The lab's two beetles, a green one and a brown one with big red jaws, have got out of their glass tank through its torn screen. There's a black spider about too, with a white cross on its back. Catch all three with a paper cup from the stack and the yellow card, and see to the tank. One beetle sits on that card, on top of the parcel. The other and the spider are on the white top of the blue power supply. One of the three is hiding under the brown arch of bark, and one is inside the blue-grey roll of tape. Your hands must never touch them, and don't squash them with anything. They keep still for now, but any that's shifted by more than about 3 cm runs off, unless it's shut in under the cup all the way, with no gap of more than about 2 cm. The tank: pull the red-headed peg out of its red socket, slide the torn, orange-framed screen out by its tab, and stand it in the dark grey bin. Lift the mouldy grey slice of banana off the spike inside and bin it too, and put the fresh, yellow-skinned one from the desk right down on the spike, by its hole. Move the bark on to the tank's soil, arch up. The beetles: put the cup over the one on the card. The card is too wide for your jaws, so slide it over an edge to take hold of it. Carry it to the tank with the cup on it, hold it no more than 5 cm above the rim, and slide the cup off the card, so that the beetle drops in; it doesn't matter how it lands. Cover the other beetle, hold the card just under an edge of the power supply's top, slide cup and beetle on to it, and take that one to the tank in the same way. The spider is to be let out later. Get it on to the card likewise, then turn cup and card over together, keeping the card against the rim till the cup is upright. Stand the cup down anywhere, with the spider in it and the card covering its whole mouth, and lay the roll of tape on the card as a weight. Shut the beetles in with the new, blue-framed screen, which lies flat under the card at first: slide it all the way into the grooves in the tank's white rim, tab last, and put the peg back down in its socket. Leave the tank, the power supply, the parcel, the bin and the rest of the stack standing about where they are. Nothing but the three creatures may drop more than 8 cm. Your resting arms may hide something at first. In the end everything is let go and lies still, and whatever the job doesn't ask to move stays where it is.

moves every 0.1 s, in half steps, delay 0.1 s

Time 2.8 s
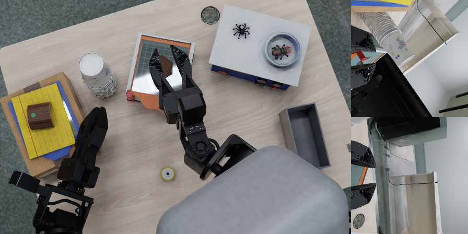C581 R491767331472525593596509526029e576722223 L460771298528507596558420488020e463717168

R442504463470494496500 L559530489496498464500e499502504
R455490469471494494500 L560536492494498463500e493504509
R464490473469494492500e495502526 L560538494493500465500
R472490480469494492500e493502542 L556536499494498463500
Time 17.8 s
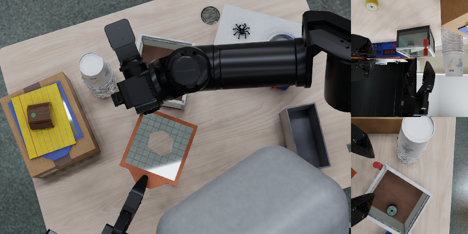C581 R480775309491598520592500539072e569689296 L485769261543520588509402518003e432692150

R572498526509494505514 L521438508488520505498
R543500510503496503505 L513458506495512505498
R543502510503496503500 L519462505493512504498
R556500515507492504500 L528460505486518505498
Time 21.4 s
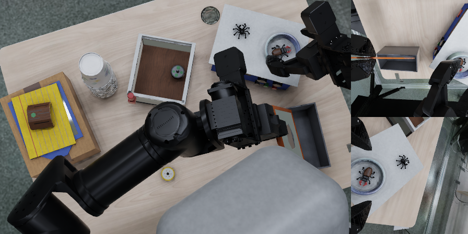C581 R559774336465582545579500561092e640664274 L554756282549587500586452519003e452710237

L520552501
L520538501
L516530500e508490517
L514526502e503488518
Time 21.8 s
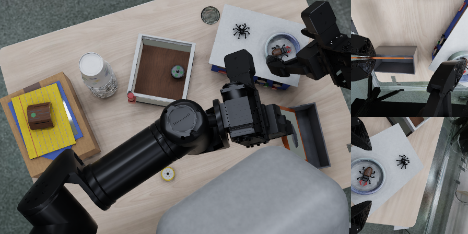C581 R559774336465582545579500561092e640664274 L558766283548588500586453518003e455709240

L507522504
L508518502
L506510500
L506508500
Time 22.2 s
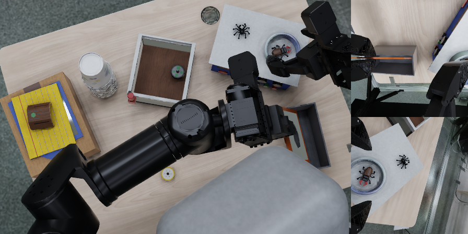C581 R559774336465582545579500561092e640664274 L560770283548588500586453518003e456708242

L506510500
L506514500e501490513
L506514500e500490515
L501508502
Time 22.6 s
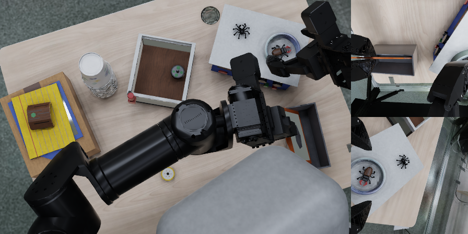C581 R559774336465582545579500561092e640664274 L561772283548588500586453518003e456707243

hold
hold
hold
R499518502 L502498501500502500526
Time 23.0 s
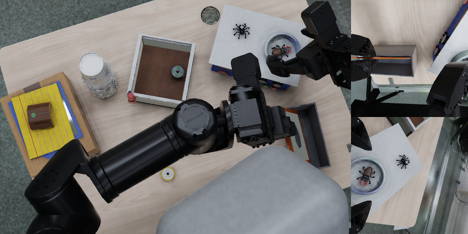C581 R559774336465582545579500561092e639665274 L561773283548588500586453518003e457707244

R501536502 L502498501500500500526
R499546498 L500500500500500500521
R497548495 L501500498500500500508
R497538497 L490482497
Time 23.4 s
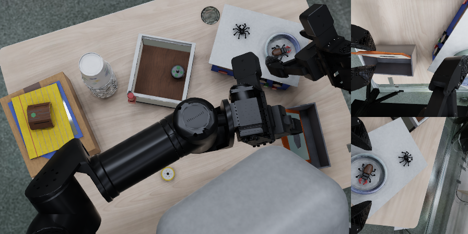C581 R560780338465582546579499561092e638668275 L561773284548588500586453518026e456706244

R497530495 L480462497
R497516497499498502494 L465450499504504501525e455484504
R497506495499498502494 L453444497508506502525e446478506
R499500498500500500488 L461460500508506502519
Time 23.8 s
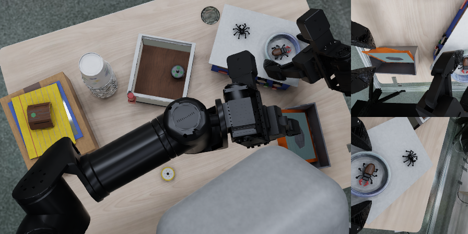C581 R559785337464582545579500562090e636670276 L556765282547588500587453515039e451705244

R499500498500500500488 L457472492510510503507
R499500498500500500488 L442474486515514506500
R499502498500500500488 L431472485516514509500
R499502498500500500489 L455480490511510505500
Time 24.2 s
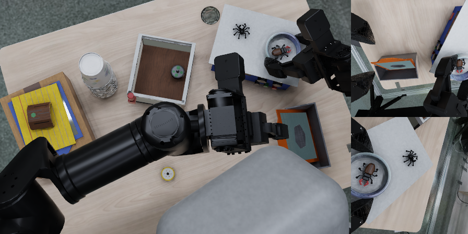C581 R560785337464582545579500562079e636670276 L546759280544590503590456505052e441702243

R499502498500500500494 L453488489512510503500
R499502498500500500494 L440492484513514506500
R499502498500500500494 L428494482514516508500
R499500498500500500504 L451494489511512505500
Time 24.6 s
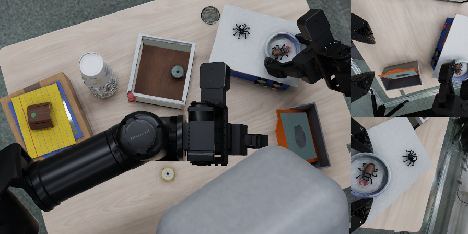C581 R560785337464582546579500561079e636670276 L535757277541591507591459492052e432698240

L450500486511512505500
L439504481515514506500
L427506480515516506500
L452502485509510505500
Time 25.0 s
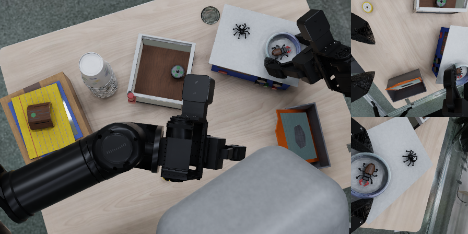C581 R559785337465582546579500561079e636670276 L524757274539591512591464479052e423695235

L454514487511510507500
L448528484517518507500
L441534480516518509500
L450542480514516508500
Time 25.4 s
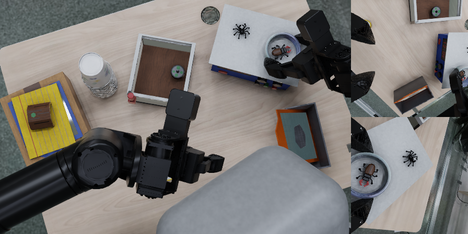C581 R559785337465582546579500561079e636670276 L513761271536592518590471466052e416691229

L458554480514518508500
L460558479514518508500
L470562479512516508500
L476568481512516508500
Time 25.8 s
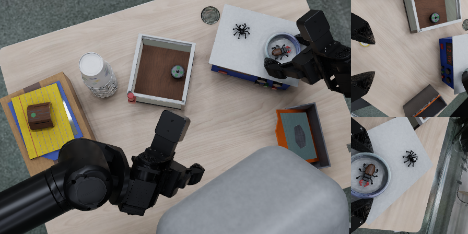C581 R559785337464582546579500562079e636670276 L505771270533591525586482452052e412690222

L478572482511516507500
L481552485505510505500
L483548487505508504500e503514476
L485548494509510505500e503514476
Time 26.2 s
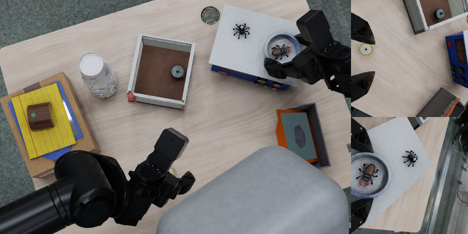C581 R559785337464582546579500562079e636670276 L501783268533590530580490441052e412692218

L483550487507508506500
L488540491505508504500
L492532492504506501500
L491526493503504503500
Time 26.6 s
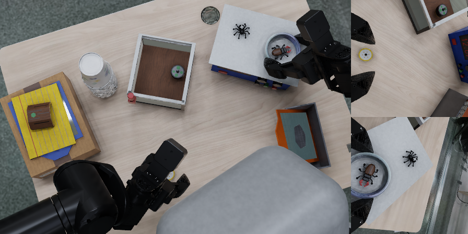C581 R559785337464582546579500562079e636670276 L499791267532589532577495436052e412694215

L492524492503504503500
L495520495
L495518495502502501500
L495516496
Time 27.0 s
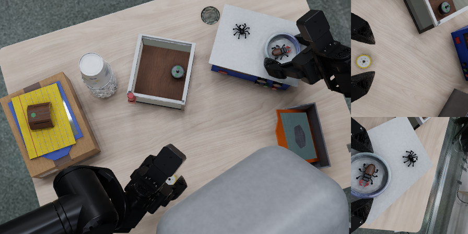C581 R559785337464582546579500562079e636670276 L497795267532588534575498434052e412694214

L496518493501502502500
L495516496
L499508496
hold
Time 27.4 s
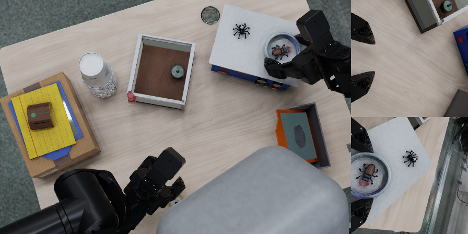C581 R559785337464582546579500562079e636670276 L497797266531588535574500433052e413695214

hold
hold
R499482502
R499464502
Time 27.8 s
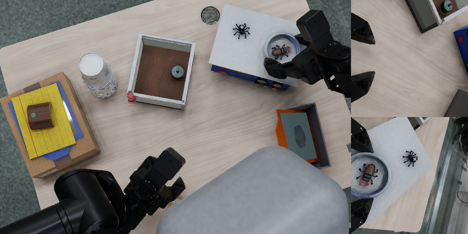C581 R559785336465582545579500562079e637670276 L497797266531588535575500433052e413695214

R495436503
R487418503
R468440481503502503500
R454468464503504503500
